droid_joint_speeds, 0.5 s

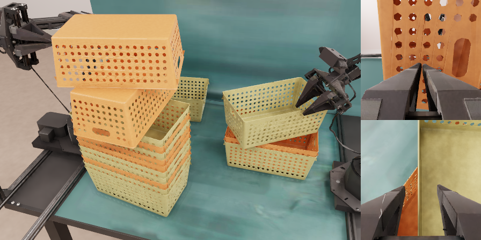R joints -57 -41 49 54 82 -102, 46 -245 258, -39 69 -61, 83 56 10, 31. L joints -115 -24 13 89 119 9, -185 357 496, 6 -99 -10, -3 10 -99, 0. Camera -789 -166 807, 75 26 -60, 30 -95 -4

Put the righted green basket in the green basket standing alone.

[0.00, -0.01, 0.00, 0.00, 0.00, 0.00, 0.58, 0.00, 0.00, 0.00, 0.00, 0.00, 0.00, 1.00]
